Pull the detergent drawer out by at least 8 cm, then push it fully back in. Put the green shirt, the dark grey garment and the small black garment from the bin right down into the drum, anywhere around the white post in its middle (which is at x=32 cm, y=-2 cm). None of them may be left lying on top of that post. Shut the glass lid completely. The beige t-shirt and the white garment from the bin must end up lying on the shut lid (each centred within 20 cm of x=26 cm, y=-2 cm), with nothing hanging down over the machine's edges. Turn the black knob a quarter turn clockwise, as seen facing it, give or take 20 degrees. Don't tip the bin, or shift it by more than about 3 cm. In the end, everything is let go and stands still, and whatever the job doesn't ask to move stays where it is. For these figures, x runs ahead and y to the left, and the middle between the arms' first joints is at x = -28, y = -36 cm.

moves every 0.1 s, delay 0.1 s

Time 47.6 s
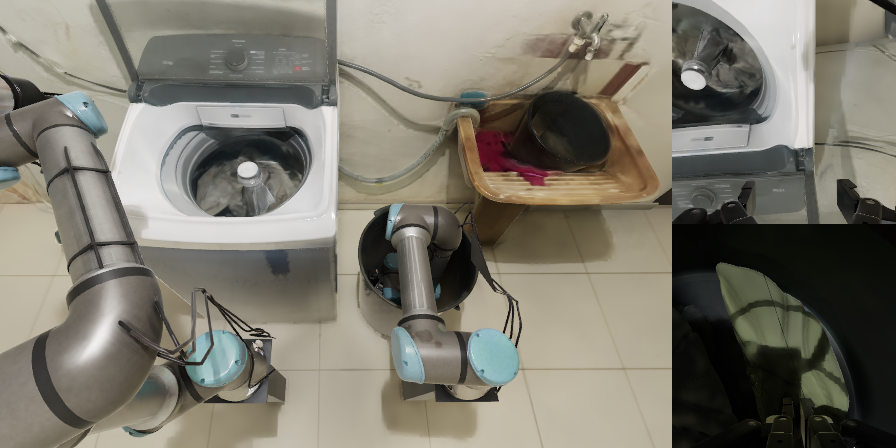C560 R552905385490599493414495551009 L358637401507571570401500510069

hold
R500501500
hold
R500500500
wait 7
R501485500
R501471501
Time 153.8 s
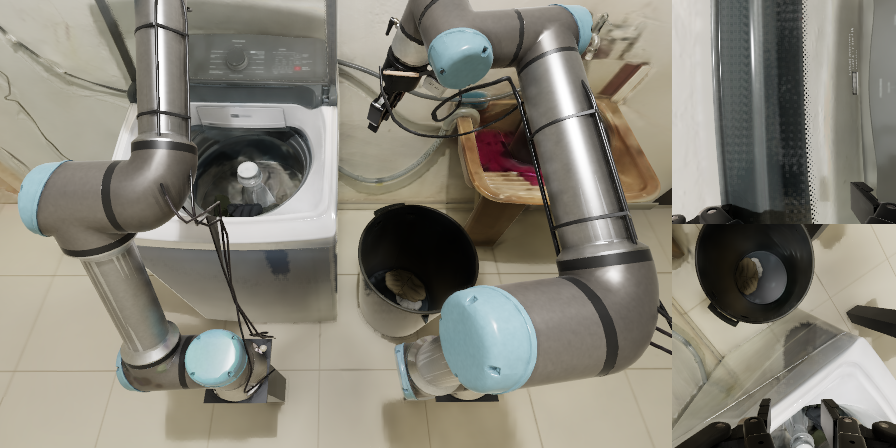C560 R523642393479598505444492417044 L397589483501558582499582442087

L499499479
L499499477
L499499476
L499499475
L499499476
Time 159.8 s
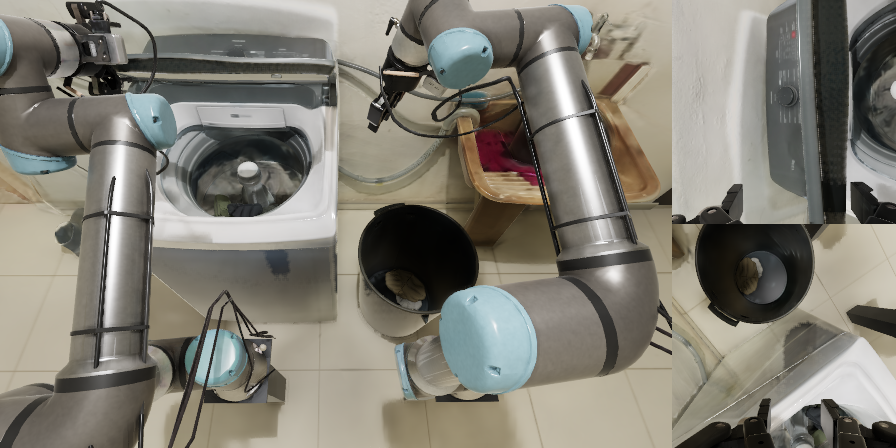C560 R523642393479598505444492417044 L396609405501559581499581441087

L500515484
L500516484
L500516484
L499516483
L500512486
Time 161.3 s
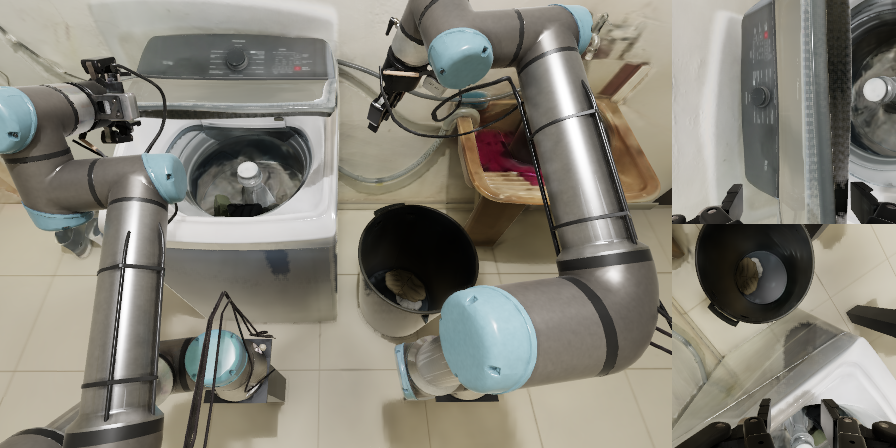C560 R523642393479598505444492417044 L396626393501558581499581442087

L500515490
L500516489
L499518489
L499519489500500500500
L499519489
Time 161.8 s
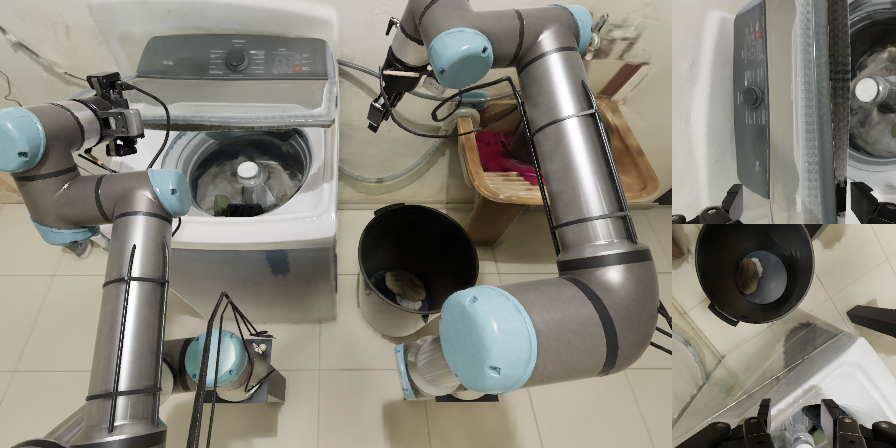C560 R523642393479598505444492417044 L396632390501558581499581442087

L499520489
L500519489
L500520490500500500500
L500520491
L500520492
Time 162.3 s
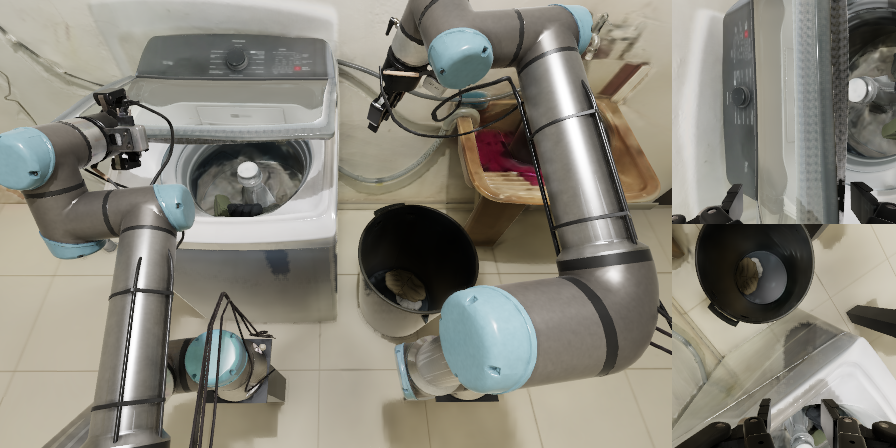C560 R523642393479598505444492417044 L396638387501559581499581441087

L500521492499500500500
L500521492
L500521492
L500521492
L500521492
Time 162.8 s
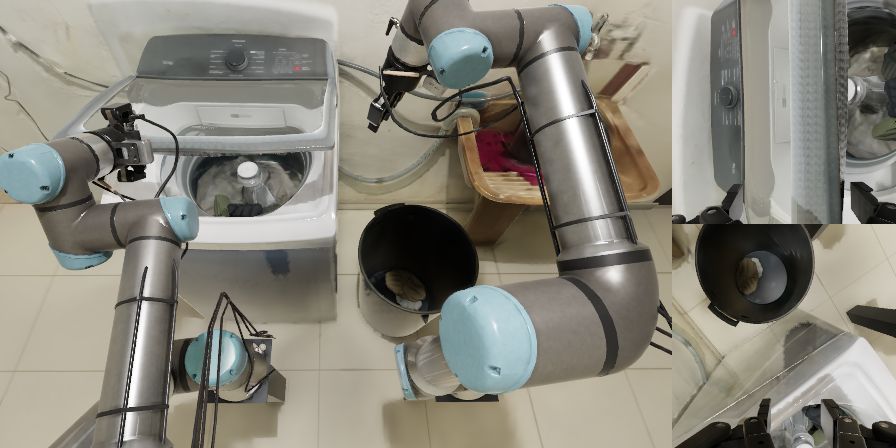C560 R523642393479598505444492417044 L396645385501560580499580440087

L500521493
L500521494500500500500
L500521494
L500521495
L500522495
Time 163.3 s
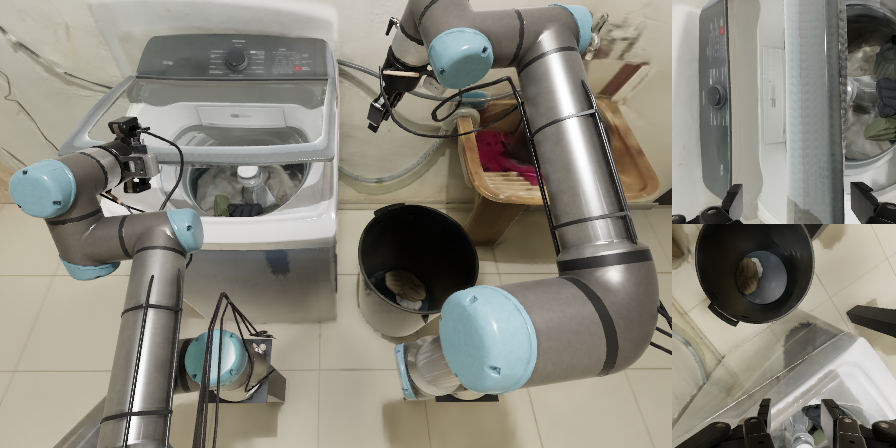C560 R523642393479598505444492417044 L396653383501561579500579439087

L500522495
L500522495500500500500
L500522495
L500522496
L500522496
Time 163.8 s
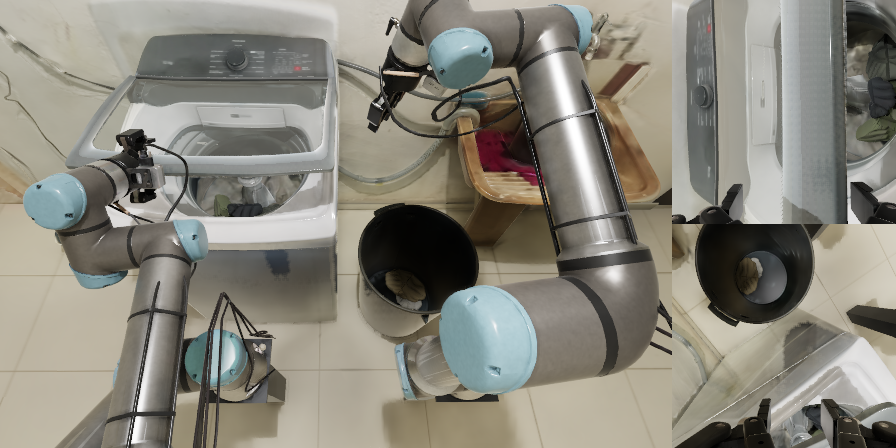C560 R523642393479598505444492417044 L396660382501562579500579438087

L500522497
L500522497
L500522498
L500522498
L500522498
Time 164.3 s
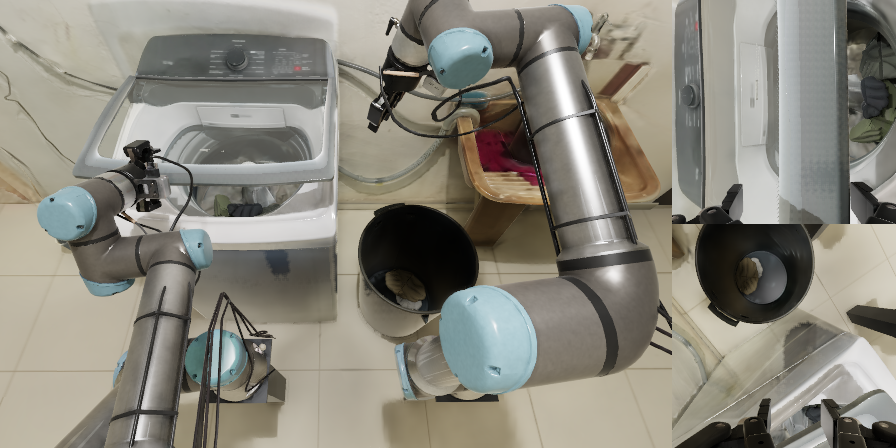C560 R523642393479598505444492417044 L396667381501562579500579438087

L500522498
L500522499
L500522499
L500522500
L500523500
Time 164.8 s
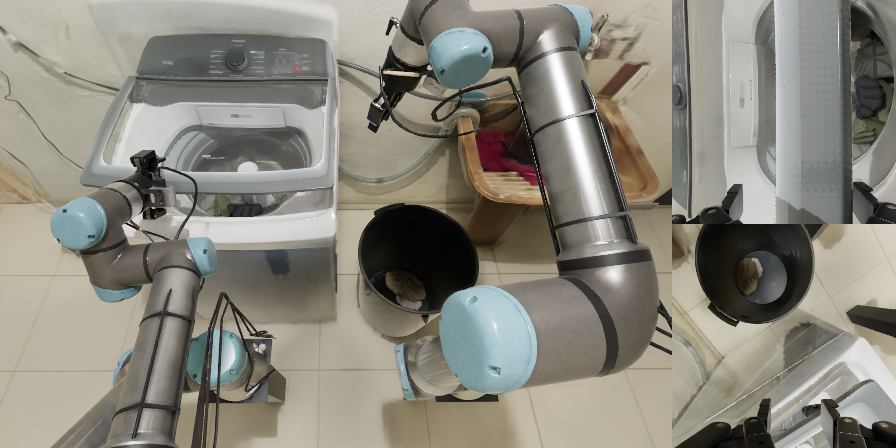C560 R523642393479598505444492417044 L396674381501562579500579438087

L500523500
L500519500
L500519500
L500519501
L500515501
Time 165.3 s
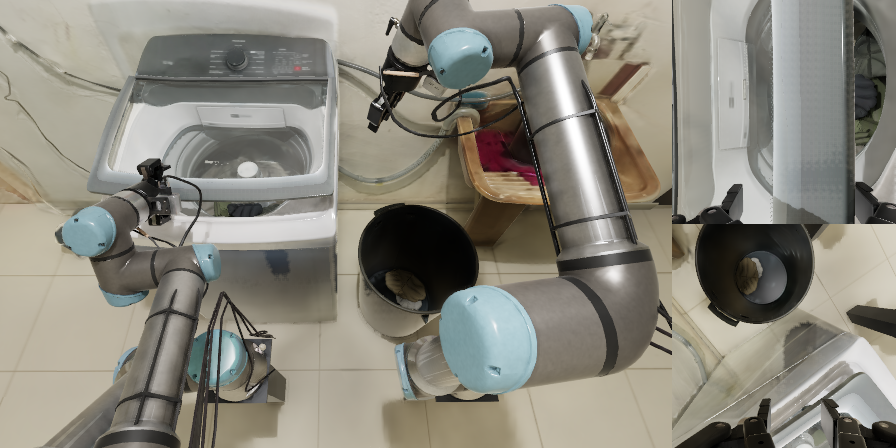C560 R523642393479598505444492417044 L396681381501562579500579438087

L499510495
L499504488
L499500483
L499498482
L499476478494500501500
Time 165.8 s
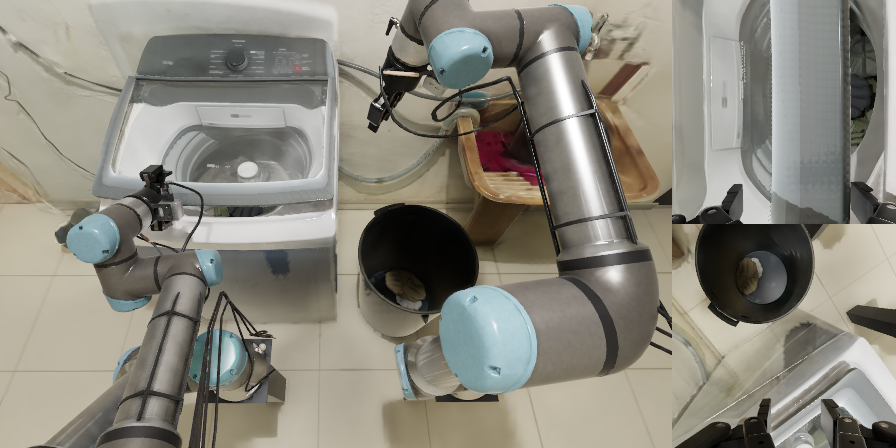C560 R523642393479598505444492417044 L396685379501562579500579438087

L499455474488500501500
L500431482481501501500
L500417488475500501500
L500432493479501501500
L501451495485500501500
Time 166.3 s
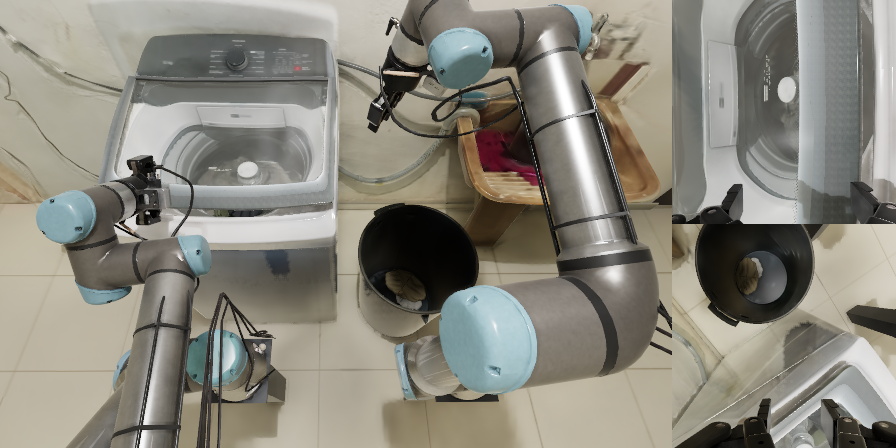C560 R523642393479598505444492417044 L395671374501572569499569428087

L500472496491500500500
L500486498496500500500
L500493499
L500497499
hold
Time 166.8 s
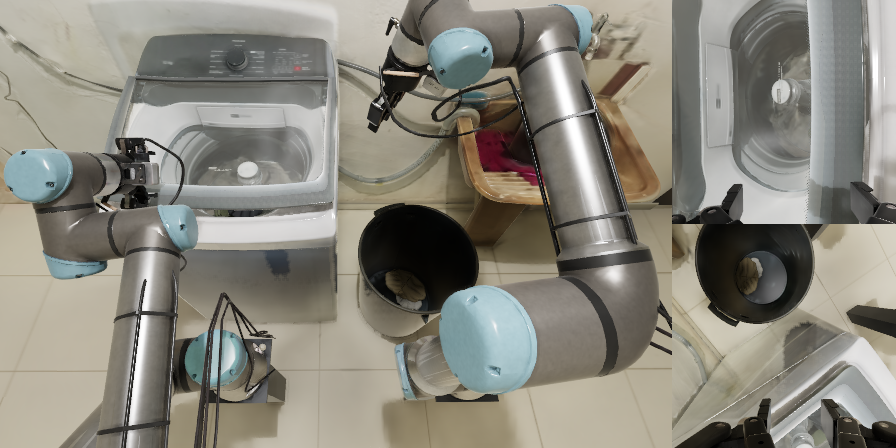C560 R523642393479598505444492417044 L396662373501579562499562421087

hold
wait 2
L500499503
L501494510499500500500
L501486521
L502476535497500500500
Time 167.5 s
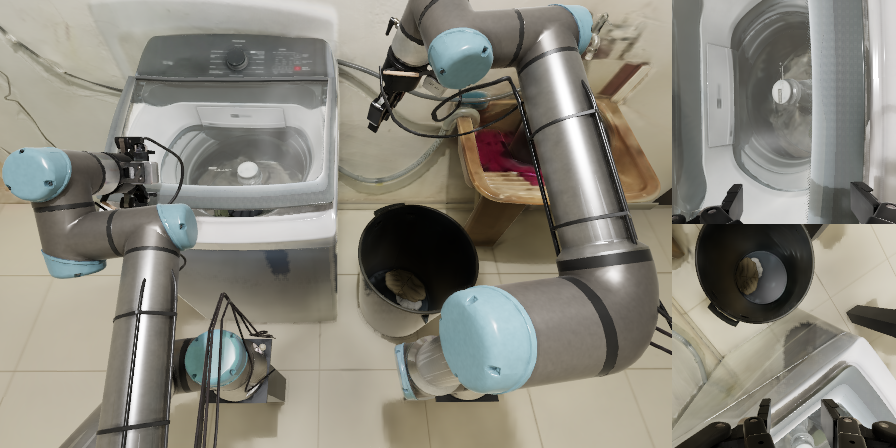C560 R523642393479598505444492417044 L396661373501579561499561421087

L504469550495500499500
L506462566494500499500
L509459581492500499500
L512459595491500499500
L516461607491500499500
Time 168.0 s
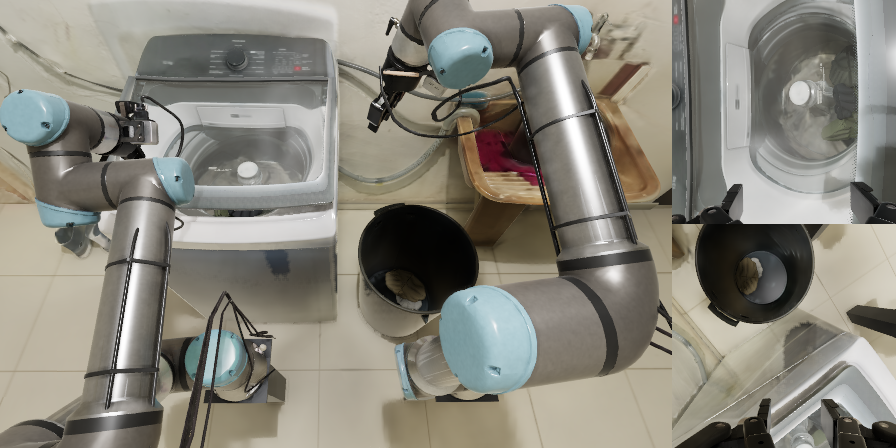C560 R523642393479598505444492417044 L397651389502582558500558418087

L520467617490500499500
L525475624490500500500
L521484597492501500500
L525492599492501500500
L529500602492501501500
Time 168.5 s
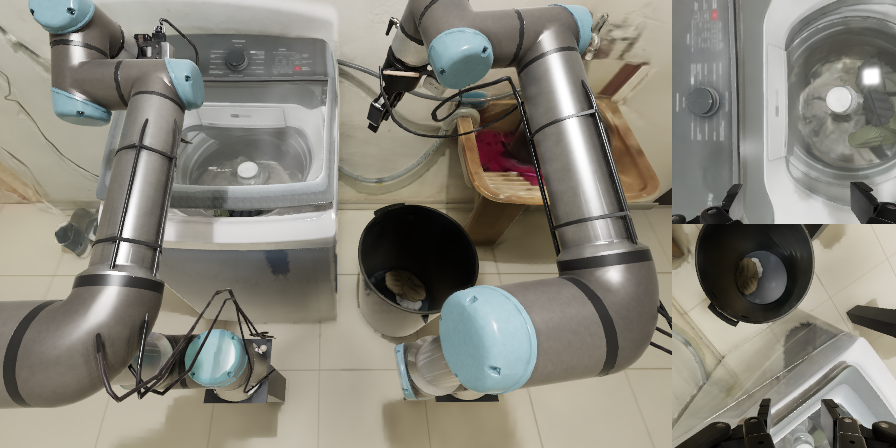C560 R523642393479598505444492417044 L402641423503587549500549413087

L534508609491500501500
L539516614490500501500
L543525611490500501500
L544532604491500502500
L544537594492500502500
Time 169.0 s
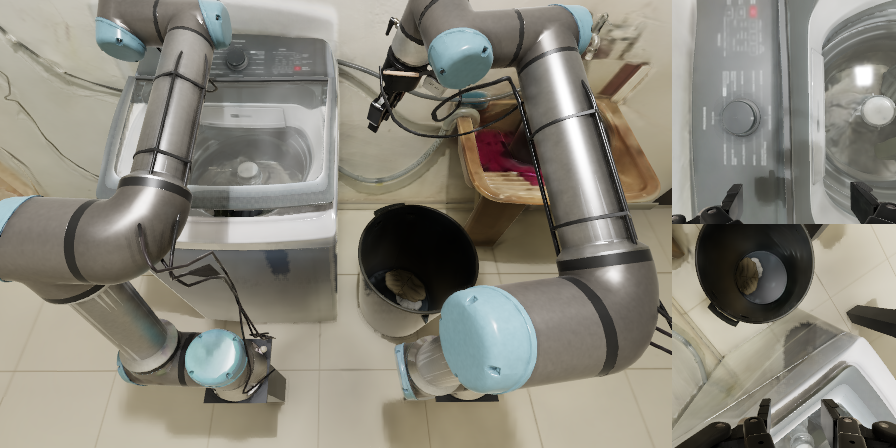C560 R523642393479598505444492417044 L411643455502591541500541409087

L541539581493500502500
L536537567494500502500
L530533552495500501500
L523526537496500501500
L515518524497500501500
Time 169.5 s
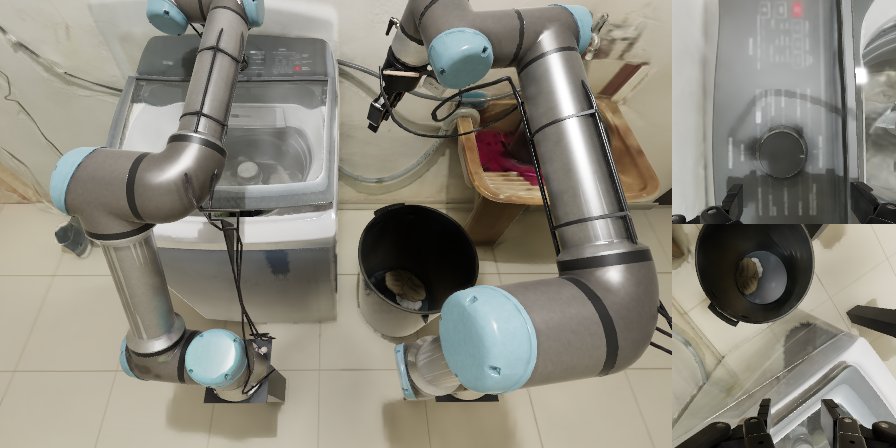C560 R523642393479598505444492417044 L422653478501594535499535406087

L509511514
L505506507
L503504503
L502503502
L501502501
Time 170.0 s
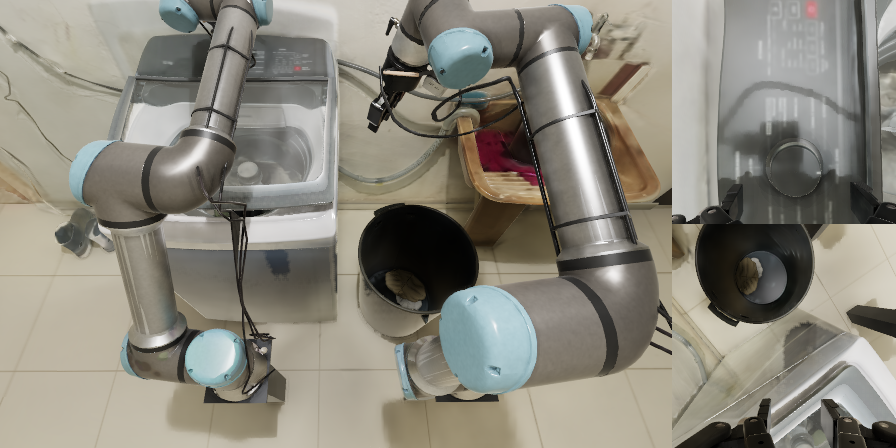C560 R523642393479598505444492417044 L424656483500594533499533406087

L501502501
hold
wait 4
L500513504
L501537511
L501550514
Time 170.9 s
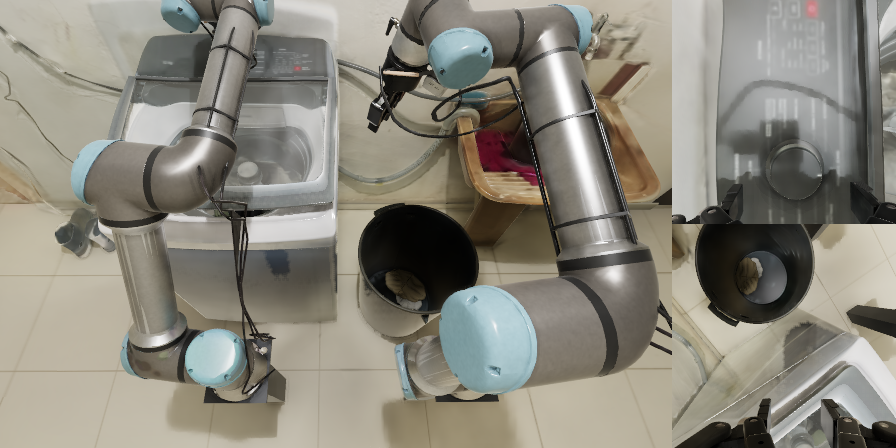C560 R523642393479598505444492417044 L425658483500594533499533406087

L501545512
L501532508
L500519504
L500510502
L500505501
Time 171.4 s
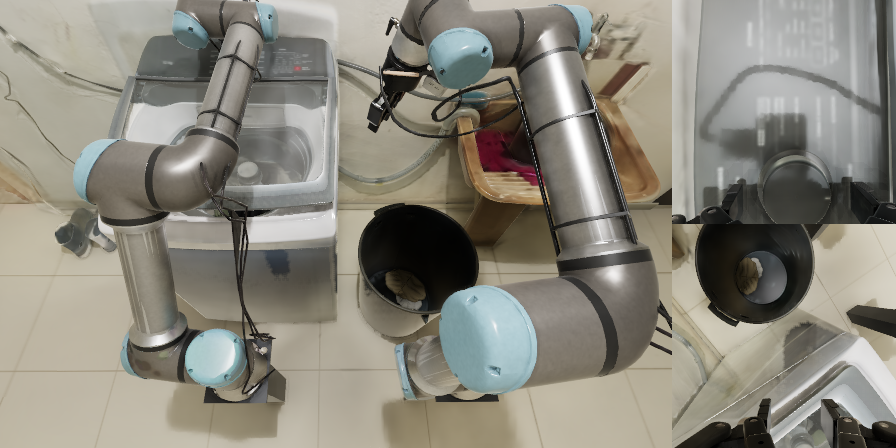C560 R523642393479598505444492417044 L425669486500594533499533406087

L500503501
L500501500
hold
hold
hold
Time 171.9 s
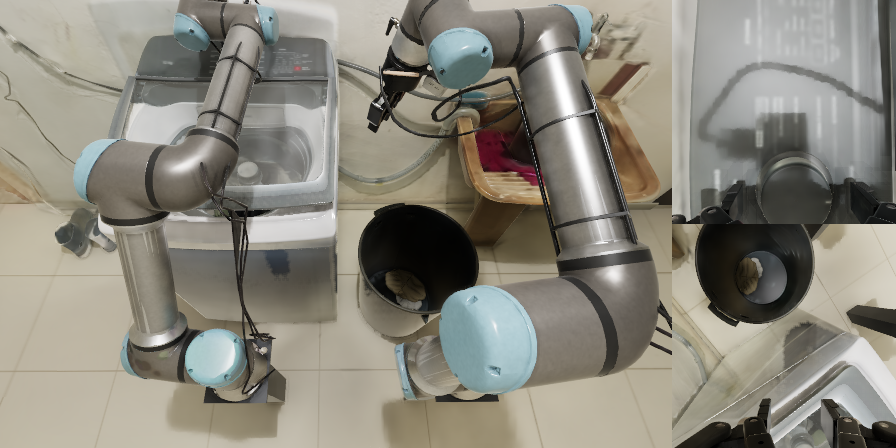C560 R523642393479598505444492417044 L425670487500594533499533406087

hold
L500499500500500500460
L500499500500500500460
L500499500500500500460
hold
L500499500500500500460
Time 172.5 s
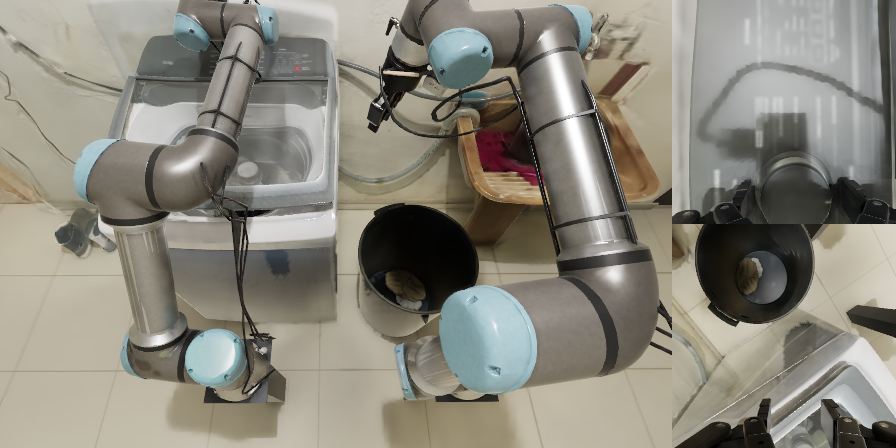C560 R523642393479598505444492417044 L425670487500594533499533406068

L500500500500500500460
L500500499500500500460
L500500499500500500460
L500500499500500500460
hold
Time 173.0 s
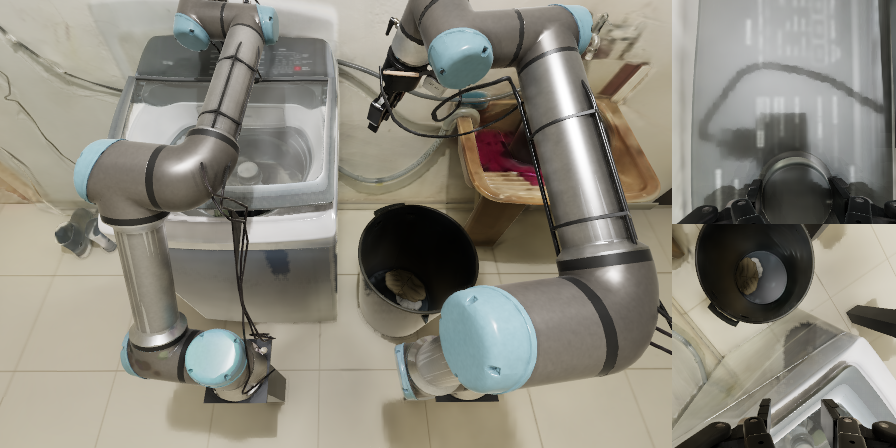C560 R523642393479598505444492417044 L425670487500594533499533406059

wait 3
L500500499500512504490
L500500499500523508490
L500500499500541514490
L500500499500555519490
L500500499500568523490
L500500499501576526490
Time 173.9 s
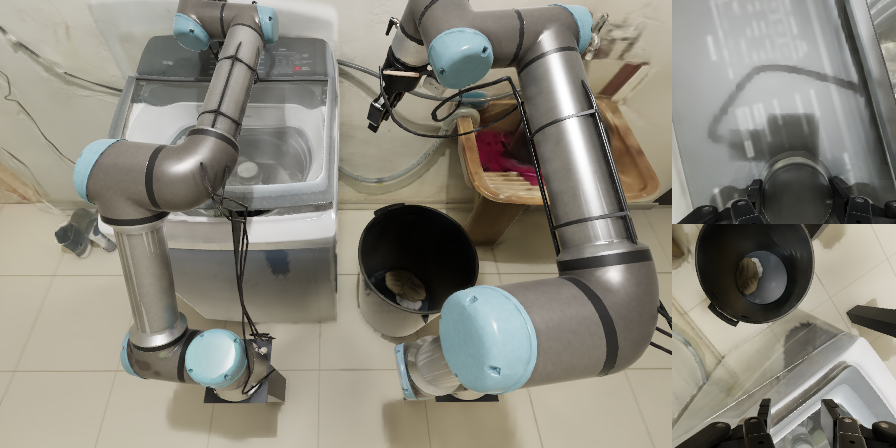C560 R523642393479598505444492417044 L425670487500594533468531411059

L500500500501579528490
L500500500501580528490
L500500500501572525490
L500500500501564522490
L500500500500550517490
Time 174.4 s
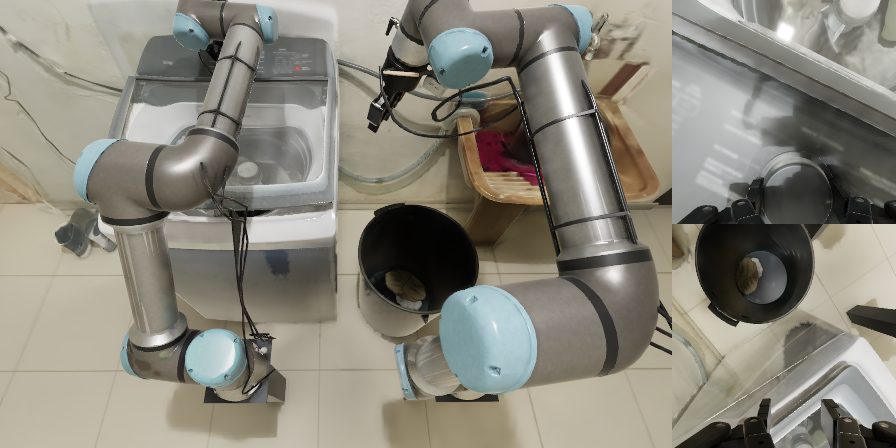C560 R523642393479598505444492417044 L425670487500594533408513463059

L500500500500538513490
L500500500500524508490
L500500500500514505490
L500500500500507503490
L500500500500504501490
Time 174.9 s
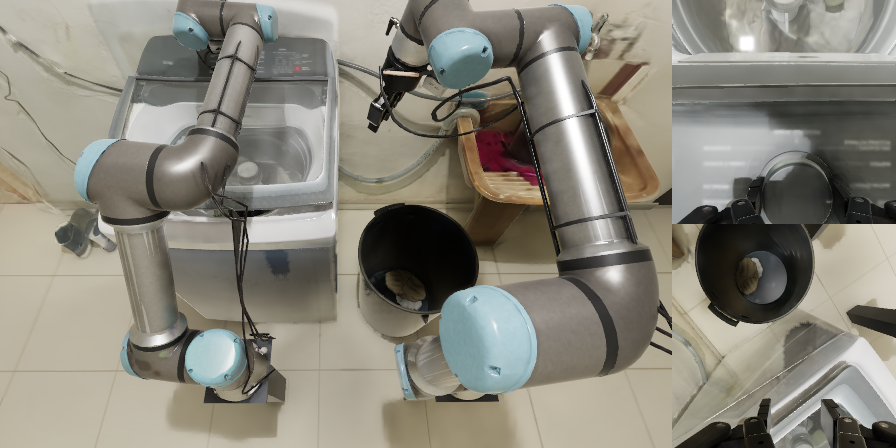C560 R523642393479598505444492417044 L425670487501594533400501500059

hold
hold
L500500500500500500529
L500500500500500500529
L500500500500500500529
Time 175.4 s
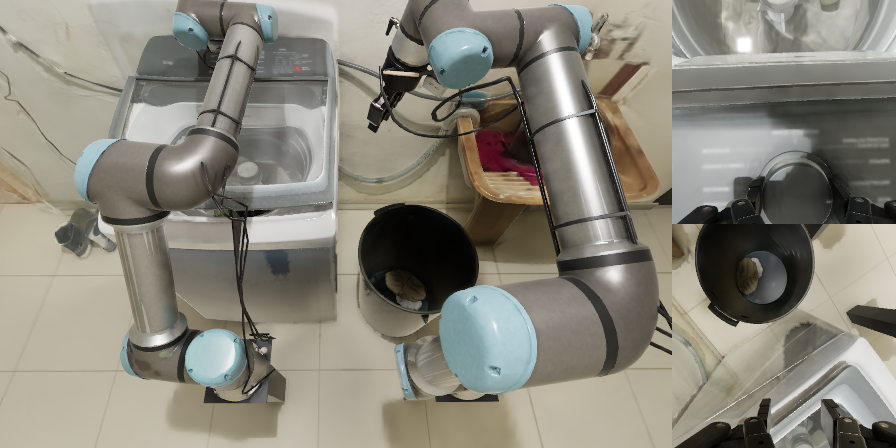C560 R523642393479598505444492417044 L425670487501594533400500502059

L500500500500500500529
L500500500500500500527
L500500500500500500511
hold
hold
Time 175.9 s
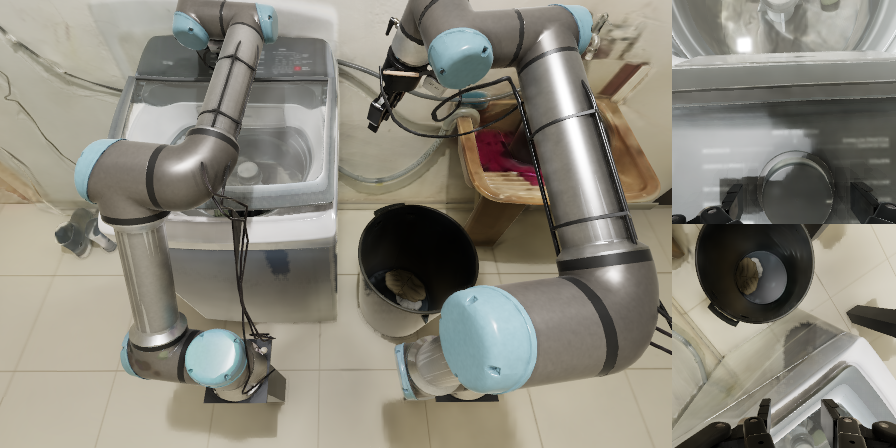C560 R523642393479598505444492417044 L425670487501594533400500502087

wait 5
L500487495
L499473490
L487457479502500500500
L475443469504500500500
L460439461505500500500
L448440455507500500500
L457456464505500500500
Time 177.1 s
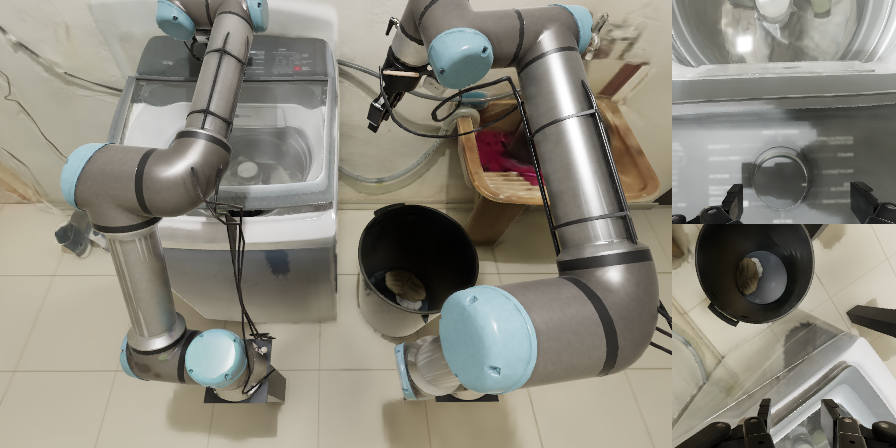C560 R523642393479598505444492417044 L420657480501594535400500502087

L452457462506500500500
L449457461507500500500
L442453457507500500500
L437449453508500500500
L451460463506500500500
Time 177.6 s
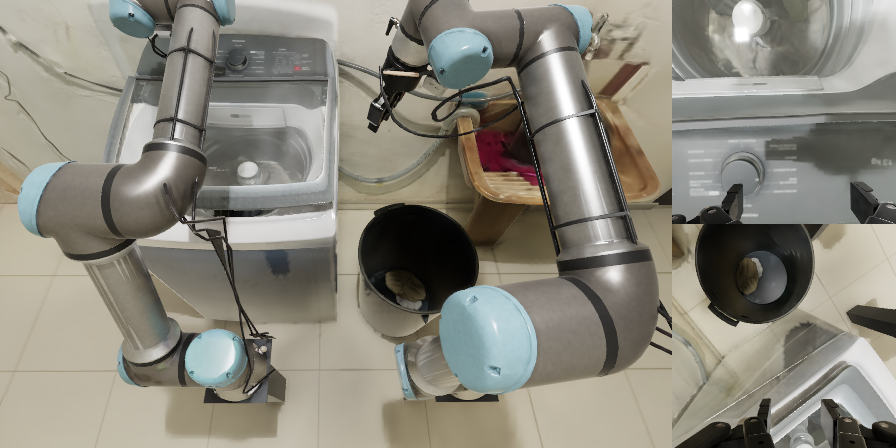C560 R523642393479598505444492417044 L405643468501591541400500502087

L449459462507500499500
L447458461507500499500
L442454457508500499500
L437450453508500500500
L451461463506500500500
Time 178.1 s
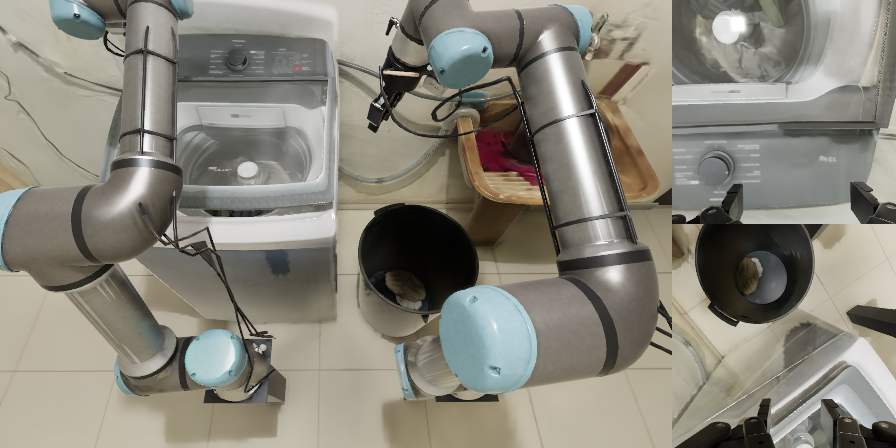C560 R523642393479598505444492417044 L388630456501588547400500502087

L450460462506500500500
L448458460506500500500
L442453456507500500500
L437449453508500500500
L451460463507500500500
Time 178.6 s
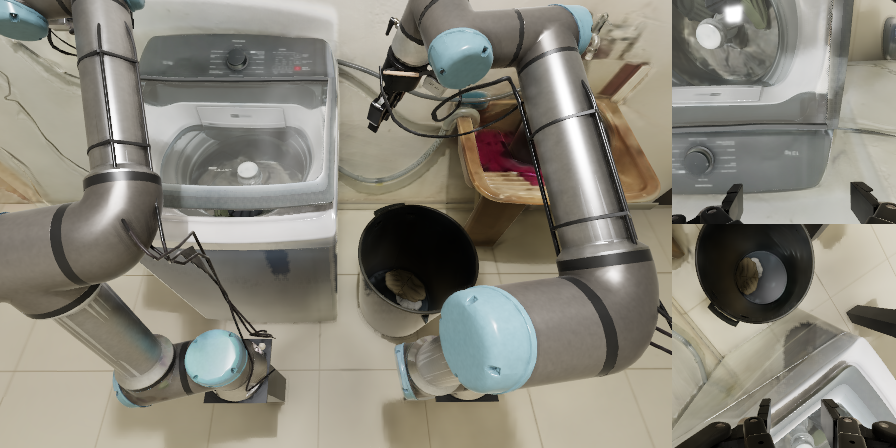C560 R523642393479598505444492417044 L372618443501585553400500502087

L466471474505500500500
L481483484
L491491492
L496495496
L498497498
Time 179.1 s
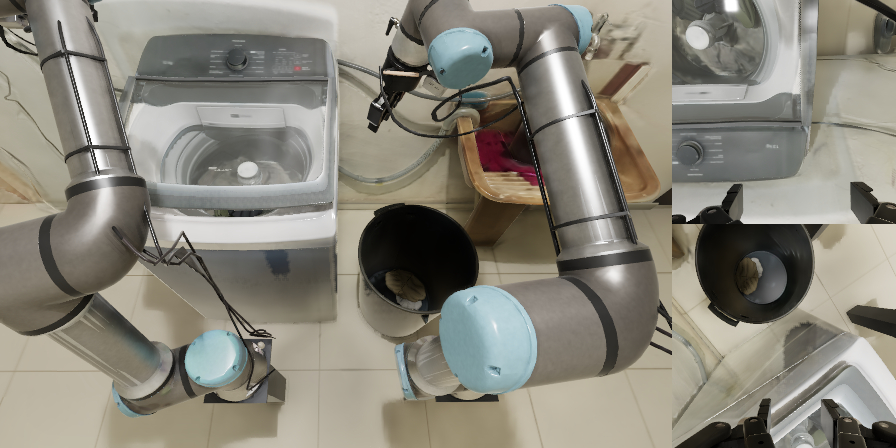C560 R523642393479598505444492417044 L362610436501582557400500502087

L499498498
hold
hold
hold
hold
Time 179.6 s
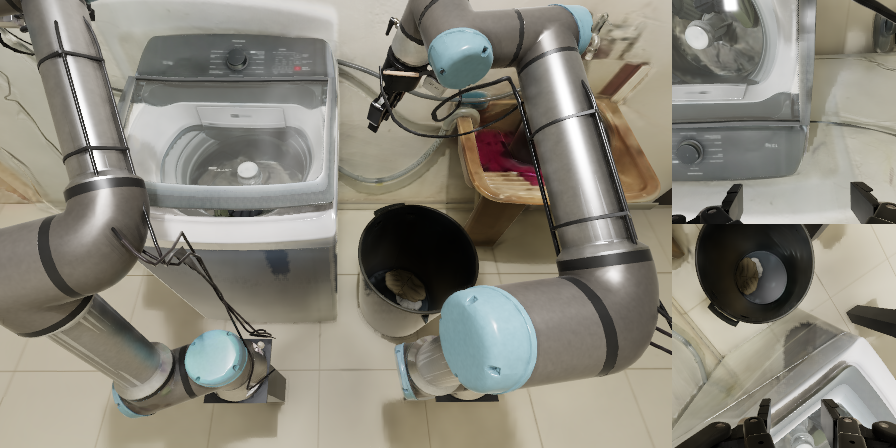C560 R523642393479598505444492417044 L361609435501582557400500502087

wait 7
R501502502
R502510508
R503522517500499499500
R506538529500498498500
R509556540500496497500
R512573549500495496500
R516591555501494495500
R520608558501493494500
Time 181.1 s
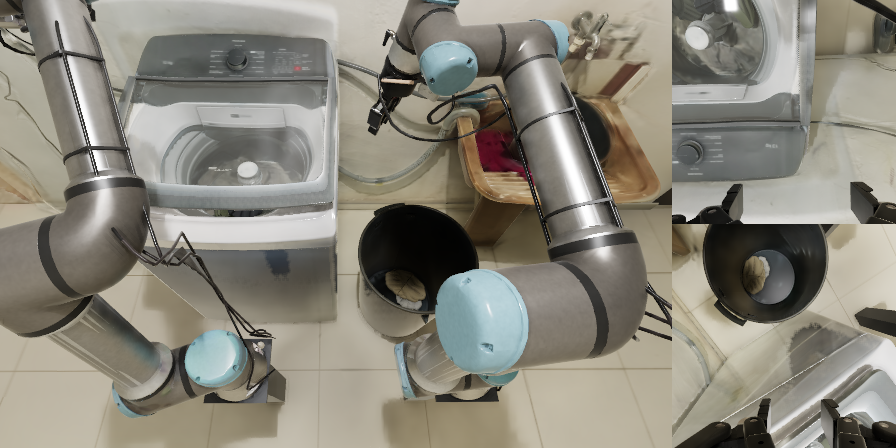C560 R524654402481598505446494416044 L362609435501582557400500502087

R523623557500492493500
R519598542500494495500
R522608538500493495500
R526619533500492494500
R521597524500494495500
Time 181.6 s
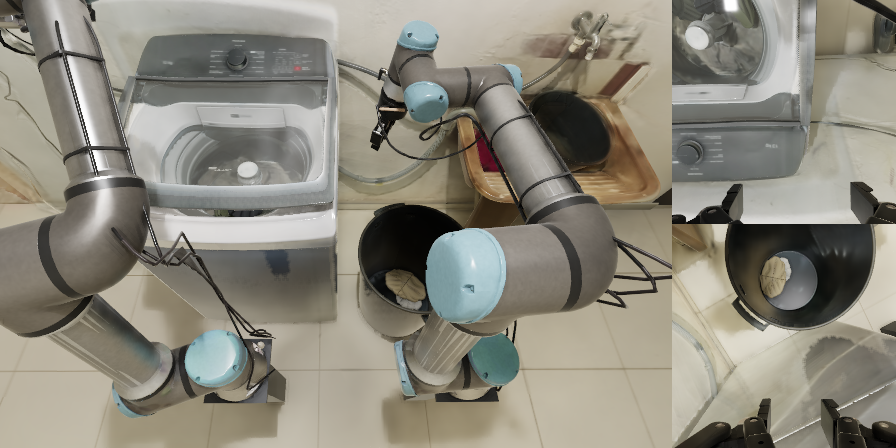C560 R530686418486599504452497412044 L362609435501582557400500502087

R525612520499493494500
R529625512499492494500
R524601508499493495500
R528615500499492495500
R532624490499491494500
